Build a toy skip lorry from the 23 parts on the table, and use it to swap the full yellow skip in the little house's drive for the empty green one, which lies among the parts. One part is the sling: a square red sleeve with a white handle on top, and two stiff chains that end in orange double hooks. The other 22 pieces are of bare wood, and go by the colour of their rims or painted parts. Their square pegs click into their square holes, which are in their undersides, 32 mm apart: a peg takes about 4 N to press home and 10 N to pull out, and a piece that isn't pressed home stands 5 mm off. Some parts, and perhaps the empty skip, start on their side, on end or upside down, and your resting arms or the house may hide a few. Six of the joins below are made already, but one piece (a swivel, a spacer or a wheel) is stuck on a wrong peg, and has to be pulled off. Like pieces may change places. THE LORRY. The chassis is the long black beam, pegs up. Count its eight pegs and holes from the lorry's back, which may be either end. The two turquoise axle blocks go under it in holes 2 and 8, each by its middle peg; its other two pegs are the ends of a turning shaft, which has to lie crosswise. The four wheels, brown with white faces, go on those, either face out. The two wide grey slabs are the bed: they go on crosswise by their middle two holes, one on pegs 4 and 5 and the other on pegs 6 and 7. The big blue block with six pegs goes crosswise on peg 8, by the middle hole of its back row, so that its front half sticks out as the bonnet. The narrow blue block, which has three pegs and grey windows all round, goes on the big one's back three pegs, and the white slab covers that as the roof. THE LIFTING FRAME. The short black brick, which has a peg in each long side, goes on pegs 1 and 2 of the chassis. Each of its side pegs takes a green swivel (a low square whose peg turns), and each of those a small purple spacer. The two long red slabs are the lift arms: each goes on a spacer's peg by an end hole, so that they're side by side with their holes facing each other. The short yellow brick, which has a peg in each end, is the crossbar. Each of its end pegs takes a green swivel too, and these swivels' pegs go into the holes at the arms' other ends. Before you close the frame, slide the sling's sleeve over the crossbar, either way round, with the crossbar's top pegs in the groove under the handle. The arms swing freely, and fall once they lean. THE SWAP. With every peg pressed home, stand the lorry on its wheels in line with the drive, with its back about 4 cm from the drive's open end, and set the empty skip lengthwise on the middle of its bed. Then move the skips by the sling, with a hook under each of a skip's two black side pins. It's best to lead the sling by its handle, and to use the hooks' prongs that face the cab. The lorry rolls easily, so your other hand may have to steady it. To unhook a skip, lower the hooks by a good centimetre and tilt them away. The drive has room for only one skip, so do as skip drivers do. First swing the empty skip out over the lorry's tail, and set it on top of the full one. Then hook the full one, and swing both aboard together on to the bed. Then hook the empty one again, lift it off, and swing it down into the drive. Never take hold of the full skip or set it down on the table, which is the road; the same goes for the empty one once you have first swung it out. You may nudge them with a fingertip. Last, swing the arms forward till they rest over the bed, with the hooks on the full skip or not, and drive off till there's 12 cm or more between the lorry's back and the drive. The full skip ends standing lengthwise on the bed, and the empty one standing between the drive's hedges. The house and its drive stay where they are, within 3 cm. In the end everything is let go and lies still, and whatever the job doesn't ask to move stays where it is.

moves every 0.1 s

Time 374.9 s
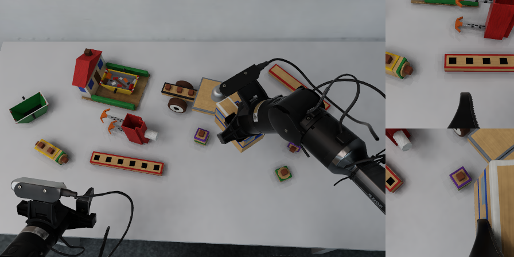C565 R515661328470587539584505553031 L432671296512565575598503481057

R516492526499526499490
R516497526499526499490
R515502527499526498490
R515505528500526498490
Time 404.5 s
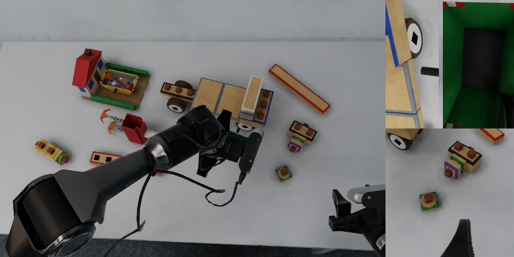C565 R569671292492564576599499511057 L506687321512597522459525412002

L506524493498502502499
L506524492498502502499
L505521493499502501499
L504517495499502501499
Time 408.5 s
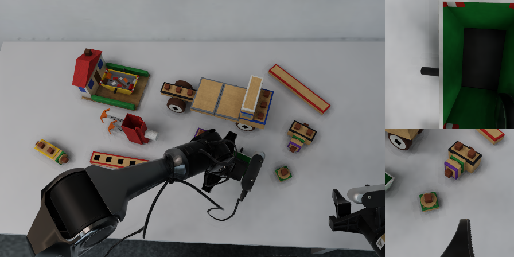C565 R569671292492564576599499511057 L508705317512598519454522414002

L499502499
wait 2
L499501500
L498501500
L498501500499500501517
L498501500499500501517
L498501499500500501511
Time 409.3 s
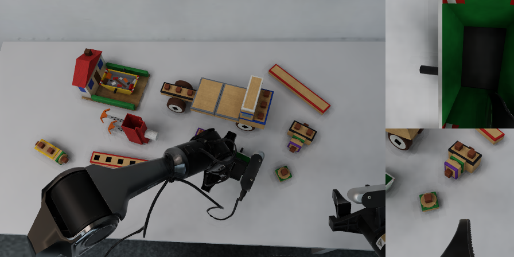C565 R569671292492564576599499511057 L508706317511598518454521414017

hold
hold
L500498500
L499489499
L498481498
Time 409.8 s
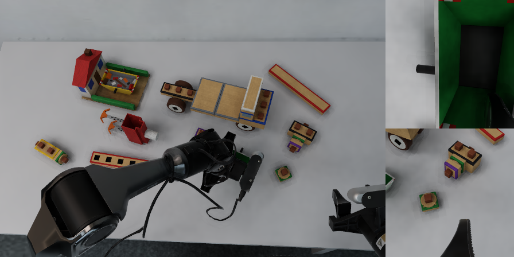C565 R569671292492564576599499511057 L507706317511598518454521414018

L486478500499497501500
L474476503498495502500
L465484506496493502500
L458493506494492503500
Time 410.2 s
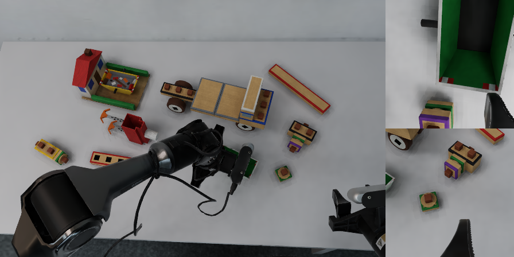C565 R569671292492564576599499511057 L500700319508598517459518411018

L455499505494492503500
L467499502495494502500
L468499500495494502500
L465499498494493502500
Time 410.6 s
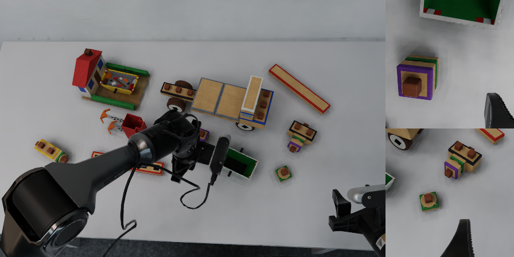C565 R569671292492564576599499511057 L487700321503599511466512407018

L461499497494492502500
L468499498495493501500
L473498496496494500532
L477498494496495500532
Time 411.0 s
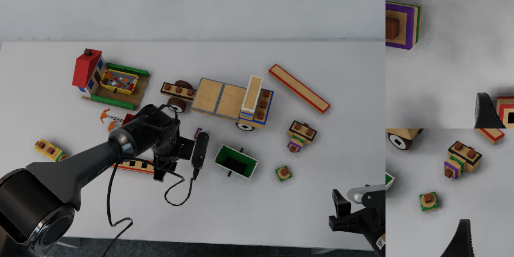C565 R569671292492564576599499511057 L476700321501600506474506404040

L479498494496495500517
L482498494496496500500
L485498495497497500500
L488498495497498500500
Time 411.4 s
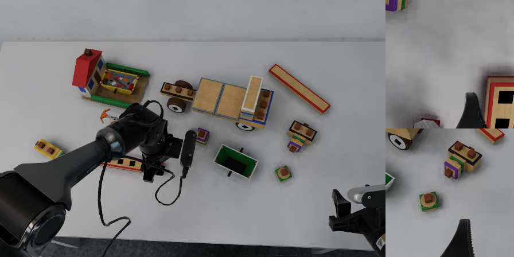C565 R569671292492564576599499511057 L470700320500600503478503402049

L490498496498498500500
L491498496498498500500
L491498496498498500500
L491498496498498500500
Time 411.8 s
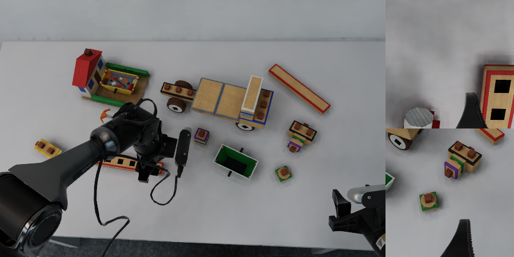C565 R569671292492564576599499511057 L467701319500600501481501402049

L493498496
L496498497
L498498497
L499498497
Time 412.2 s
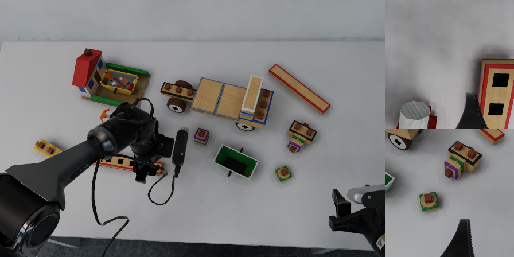C565 R569671292492564576599499511057 L466701319499600501482501402049

L499498497
L500498498
L500498498
hold
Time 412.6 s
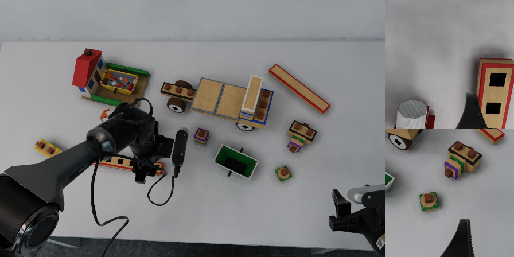C565 R569671292492564576599499511057 L466700318500600500482500402049

hold
hold
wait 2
L500509500
L500517500
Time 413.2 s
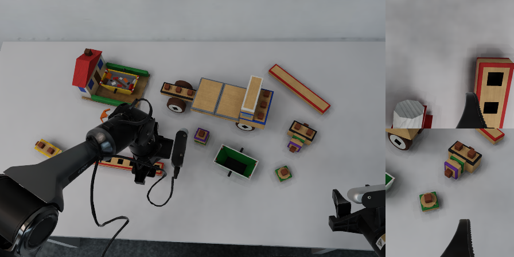C565 R569671292492564576599499511057 L465701318499600499482499402049

L501520501
L502517502
L502515503
L502514503
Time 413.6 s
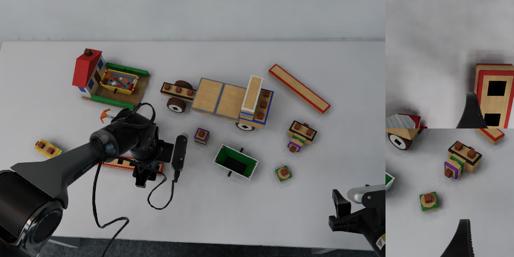C565 R569671292492564576599499511057 L465705317499600499481499402049

L501514503
L501511502
L501510502
L502511502
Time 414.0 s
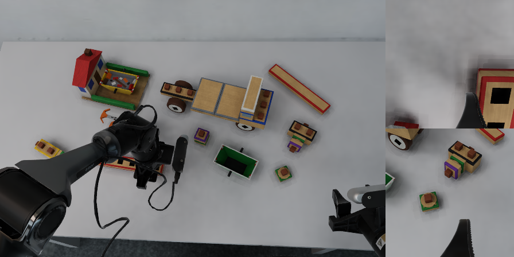C565 R569671292492564576599499511057 L465708317499600499481499402049

L502513502
L501512502
L501509502500500499460
L501506502500500499460
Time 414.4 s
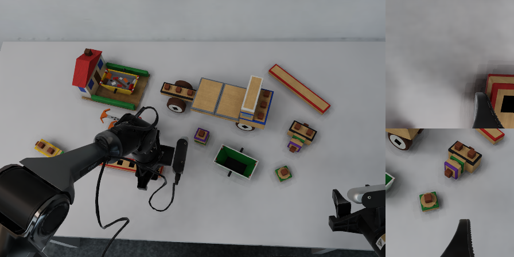C565 R569671292492564576599499511057 L465710317500600499481499402033

L502505502500500500467
L501505502500500500470
L501505502500500500470
L501505502500500500470
L501504502
L501504502
L501504502
L501504502
L501504502
L501504502
L501504502
L501504502
L501494501
L500483501
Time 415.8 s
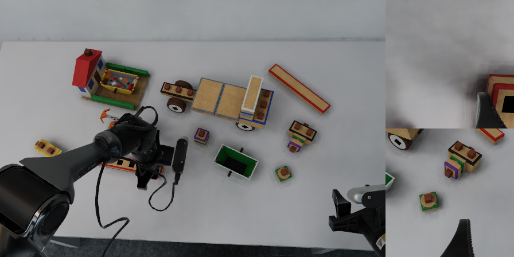C565 R569671292492564576599499511057 L465710317500600499481499402031

L511469502502500499490
L524455506505500498490
L536452502507492501490
L541456496507485504490
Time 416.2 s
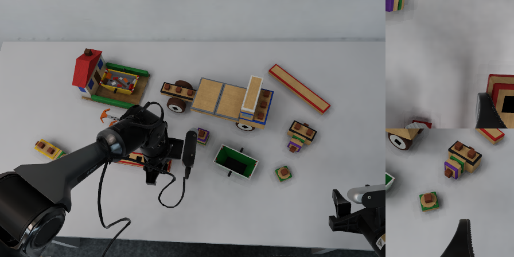C565 R569671292492564576599499511057 L473699318500600503486503401031

L540467490506486505490
L538475488505491504490
L537481487504495504490
L526487491503497503490
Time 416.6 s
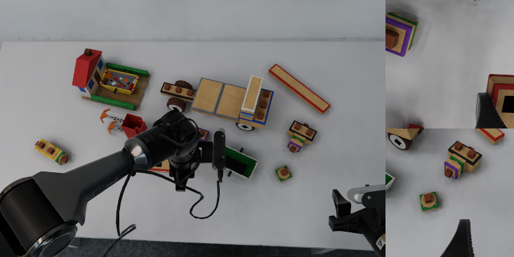C565 R569671292492564576599499511057 L487693313496600507495507400031

L526492489502503501490
L530495486500509500490
L534497484500512499490
L536498480499516498490
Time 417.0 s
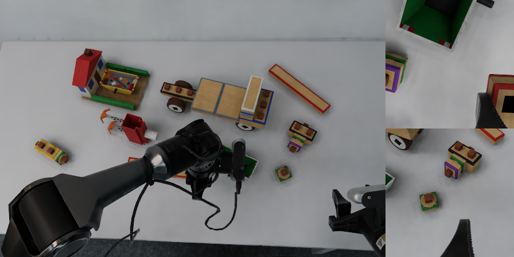C565 R569671292492564576599499511057 L496693308496600507486507401031

L537500478498519497490
L530499482498516497490
L530501481498516497490
L532502479498517496490
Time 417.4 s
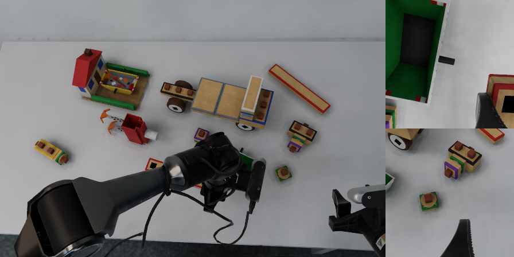C565 R569671292492564576599499511057 L505695301498600504468503405031

L529501481499515497490
L525505481499513498490
L522508483499511499490
L519510484499509499490
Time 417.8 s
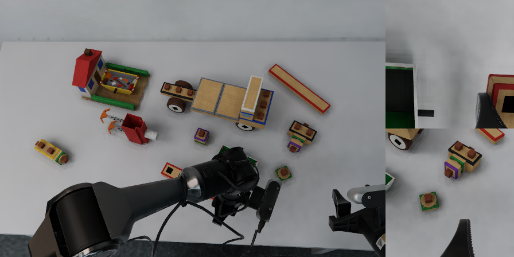C565 R569671292492564576599499511057 L511700294498600501455500411031

L517508486499508499490
L515505489499506498490
L512501493500504498490
L510501497500503498490
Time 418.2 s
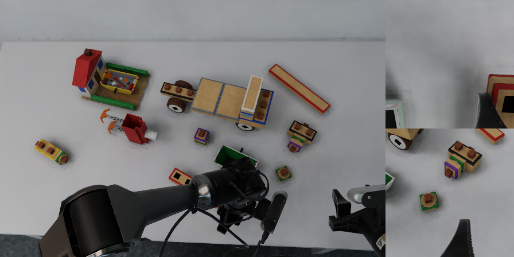C565 R569671292492564576599499511057 L514704290497600499450497413031

L508501499501502498490
L507502499
L507502499
L505503499
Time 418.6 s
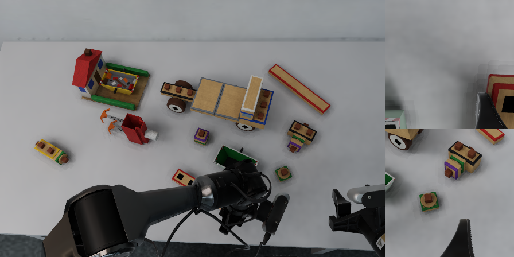C565 R569671292492564576599499511057 L515706290499600499449498414031

L503505499
L502503498
L502500498
L502498499
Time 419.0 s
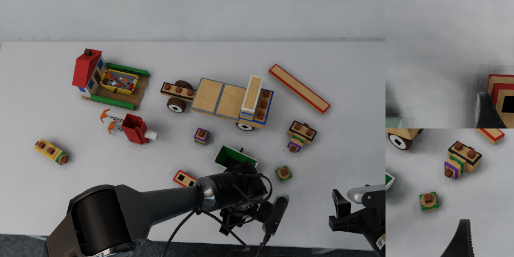C565 R569671292492564576599499511057 L515708290499600499449498414031

L502497499
L502497499
L502497499
L502497499
L501497500
L501497501
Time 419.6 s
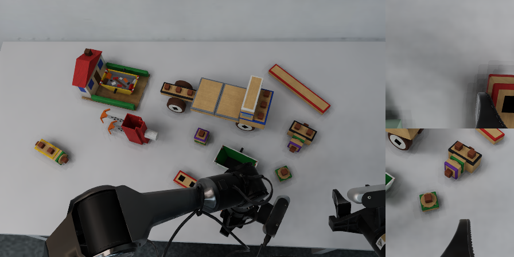C565 R569671292492564576599499511057 L516708289499600499449498414031

L501497501
L501497501
L501498501
L501498501
L500498500
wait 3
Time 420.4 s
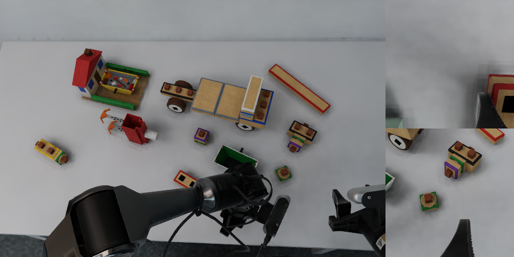C565 R569671292492564576599499511057 L516707289499600499449499414031

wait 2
L500504501
L501506501
L501506501
L500509501500499500490
L500512501
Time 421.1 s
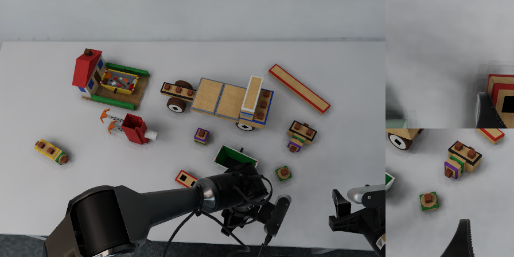C565 R569671292492564576599499511057 L517707290501600500449500414031

L499512500
L498510500
L497508499
L497507499
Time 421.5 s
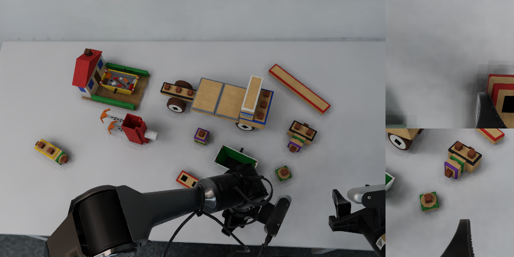C565 R569671292492564576599499511057 L517708290501600500449501414031

L497506500
L497506500
L498505500
L498504500
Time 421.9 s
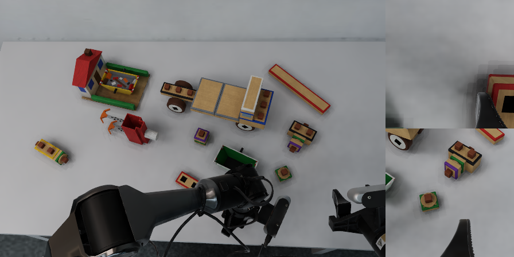C565 R569671292492564576599499511057 L517710290500600500449500414031

L499502500
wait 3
L499501500
L498502499499500501490
L498502499499500501528
L499501498499500501528
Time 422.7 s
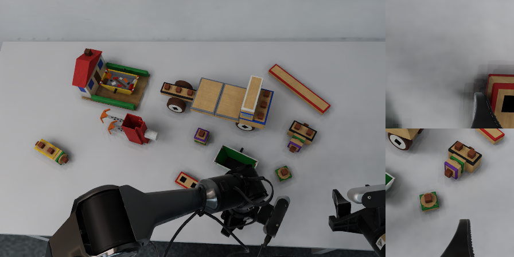C565 R569671292492564576599499511057 L516710290500600500449499414045

L499501498499501501522
hold
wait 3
L500491499
L501483500
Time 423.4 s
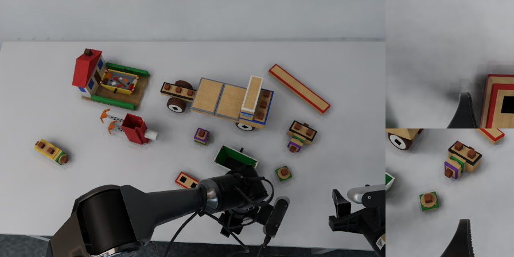C565 R569671292492564576599499511057 L516710289498600499449498414057

R500495502498501501500 L501475506501495498500
R499491505496502502500 L502468512502489496500
R498484509494504504500 L501468519503483494500
R497481511493505506500 L500471524504479493500
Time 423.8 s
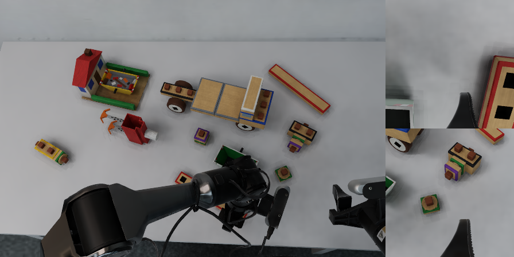C565 R569668294492567574600501509057 L516703293502600500459501409057

R497481513492507506500 L498472526504477493500
R497482513491507506500 L498472526504476492500
R497483514491507506525 L498472527505476492492
R497484515492506505524 L497471528505477492492
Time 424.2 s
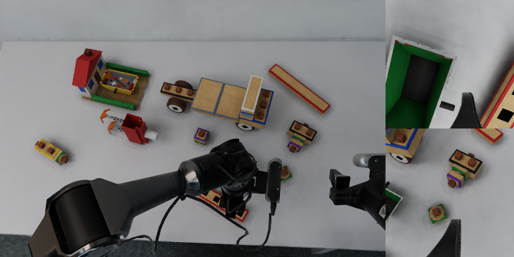C565 R568662299493573568600508502075 L515696300507600504484506401052

R496485516491507505512 L496471528505477492500
R496486517491508506500 L495472528504477491500
R495490519490508506500 L494474527504476491500
R495493520490507504500 L494476527504476491500
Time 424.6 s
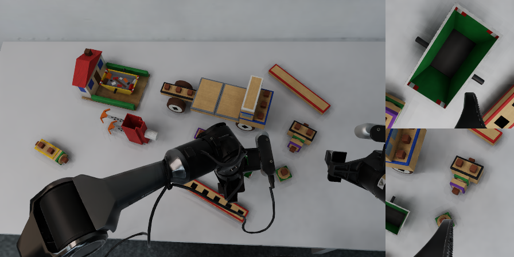C565 R567658306494579561599514492081 L512690308512599509511508401050

R494497522489507504500 L494479527504476492500
R494500523489508504500 L493482528504477492500
R493505525488508503500 L492486528503476492500
R493510526487508503500 L491489528503476492500
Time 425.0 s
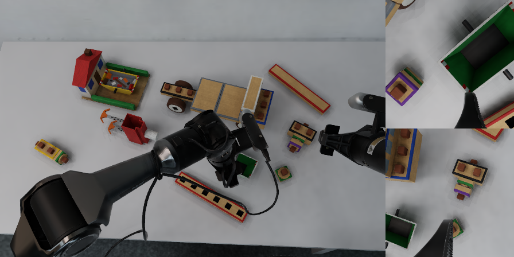C565 R565660315495586550597517481081 L509688316514598514537508407050

R493516527486508502500 L490494527503476493500
R493521527485508502500 L489498526502476494500
R493525526485509502500 L487504524501477495500
R493528525485508501500 L486509522500477496500
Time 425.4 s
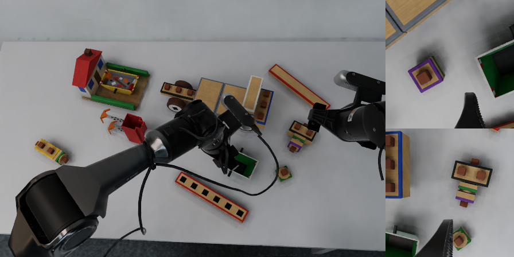C565 R564668326497594535594515469081 L505688324515597519560506421050

R494521516488506501500 L489509516500483497500
R494523514489506500500 L490511515500484497500
R493526515488507500500 L489511516500483497500
R494524514489506500500 L490510515500485498500
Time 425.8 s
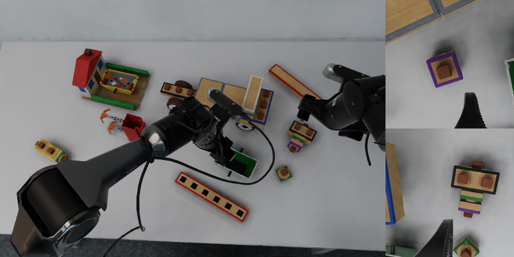C565 R563678332498598522591511461081 L501692328514597520575503434050

R494527512489506500500 L488510515500485498500
R494528511489506499500 L488511514500485498500
R494528511489507499500 L488510514500485497500
R495517506493504500500 L492507510501490498500
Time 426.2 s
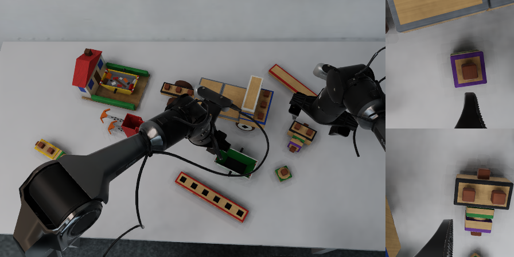C565 R562688337500599511588505454081 L498695332512597521584501446050

R496513503494503500500 L494505508501492498500
R496512502495503499500 L495504508501492499500
R497513502495503499500 L495504508501492499500
R497511501495503499500 L494504507501493499500
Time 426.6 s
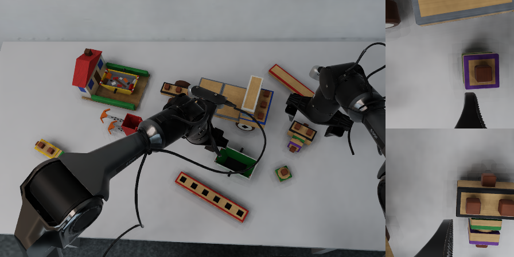C565 R561694338500600506587502451081 L496697333511597521589500454050

R497508501496502499500 L495503507501495499500
R497506501496502499500 L496503506501496499500
R497505500496502500500 L497503506501496499500
R497505500496502500500 L497503505501496499500
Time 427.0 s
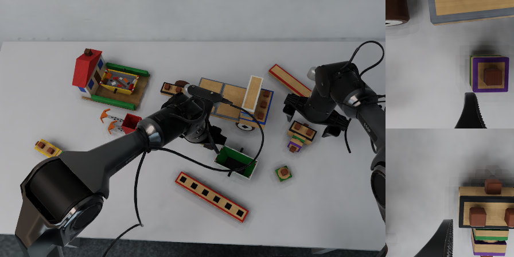C565 R561697340501600502586500449081 L495698334511597522591499458050

R497505500497502499500 L497502505501496499500
R498503499497501499500 L497502505501496499500
R498500498 L498501504
R498498498 L498500503
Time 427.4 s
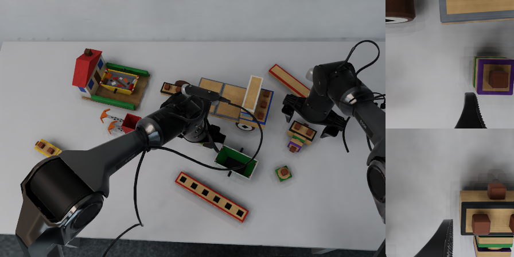C565 R561699340501600500585499448081 L494699335511597522592499461050

R498497498 L499500503
R498496498 L499500503
R498497498 L500499502
R499498498 L500500501
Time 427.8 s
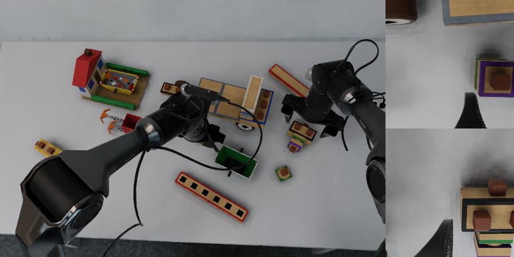C565 R560699340501600499585498448081 L494699336511597523592499462050

hold
hold
hold
R500508500 L501509503
R499515499 L502516505501501500500
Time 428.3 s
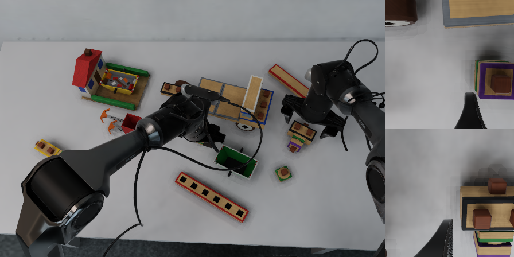C565 R560699339501600498585498448081 L494700336511597523592499461050

R499520499 L502520506
R499517499 L501514504
R500516500 L501511503
R500515501 L501510503
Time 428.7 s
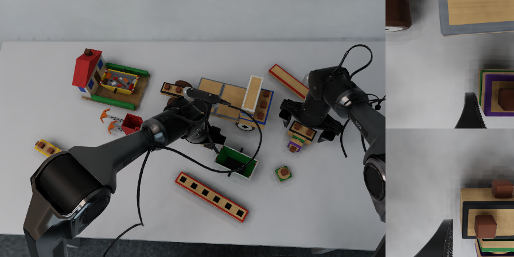C565 R560703338501600498585498448081 L495705337511597524592499461050

R500516501 L501511503
R501512501 L500508502
R501511501 L500507501
R501512500 L500507501
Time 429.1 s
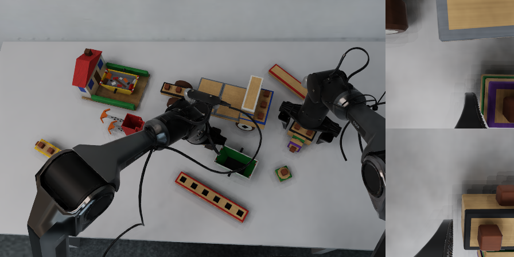C565 R560706339501600498585498448081 L495707338511597524592499461050

R501514500 L500509502
R501514500 L500510502
R501511501 L500507502
R501508501501500500460 L500504501500500500460
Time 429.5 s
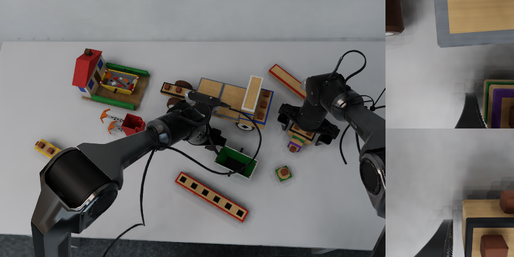C565 R560709339501600498585498448074 L495710338511597524592499461042

R501506500501500500460 L500501500500500500460
R501505500501500500460 L500501500500500500466
R501505500500500500460 L500501500500500500471
R501505500500500500460 L500500500500500500471
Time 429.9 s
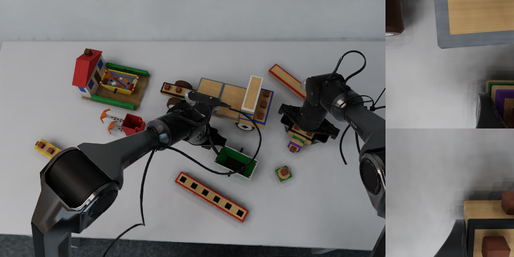C565 R560709339501600498585498448063 L495710338511597524592499461031

R501504500500500500460 L500500500500500500471
R501504500
R501504500
R500504500
R500504500
R501504500
R501504500
R500504500
R500504500
R500494500 L500492500
R500484500 L500484501
R498473501504496498490 L501470500501498497490
R496462503508491497490 L504456500502495493490
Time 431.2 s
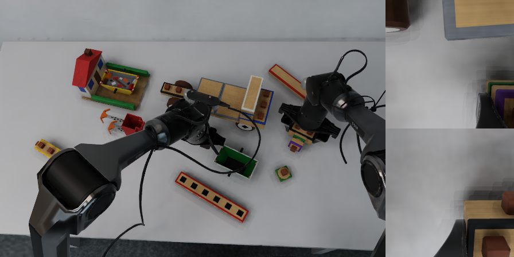C565 R559706339502600501586498449063 L495707338511597524592499462031

R493456505512486495490 L506445500503493488490
R492455505513484493490 L508442499503491485490
R492456504514482492490 L507442496502490484490
R492457502514482492490 L505444493502490484490
